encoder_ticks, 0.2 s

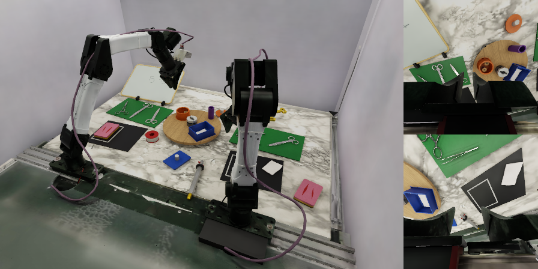R joints 20 92 70 -57 10 48, 288 -208 114, 23 -10 -97, -48 -88 -2, 72. L joints -19 124 119 -56 0 0, 481 144 159, 47 -16 -87, -32 -95 0, 26. Camera -473 -370 673, 75 29 -59, 37 -93 0
2272,3098,2849,1399,2165,2589,72,1830,3454,3404,1416,2046,2049,26

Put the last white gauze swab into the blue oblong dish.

2215,3035,2763,1480,2181,2477,73,1830,3454,3404,1416,2046,2049,25
